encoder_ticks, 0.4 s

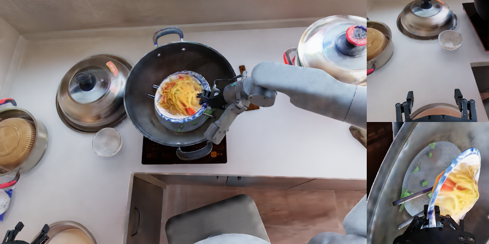R joints 101 61 -111 -108 1 -8 39, 467 -126 135, 37 49 -79, 48 63 61, 9. L joints 59 33 -79 -126 -41 42 -61, 259 425 208, 76 -31 -57, -37 -93 1, 70. Camera 146 -56 874, 36 1 -93, -31 -94 -13
3194,2741,783,825,2058,1961,2490,9,2724,2428,1152,616,1581,2531,1356,70

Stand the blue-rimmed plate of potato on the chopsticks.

3188,2740,780,826,2054,1961,2484,0,2724,2428,1152,616,1581,2531,1356,70
